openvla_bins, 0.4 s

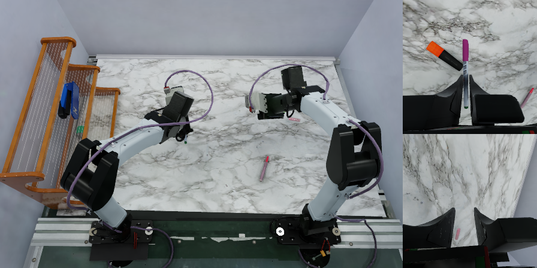R 231 -88 1023, -52 10 85, -9 -99 6, 40. L -61 -24 1002, 11 -18 98, 97 -18 -15, 11. Camera 951, 0 -49 -87

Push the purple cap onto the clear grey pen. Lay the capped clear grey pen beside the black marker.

157 126 136 106 140 138 138 117 134 126 133 85 91 0
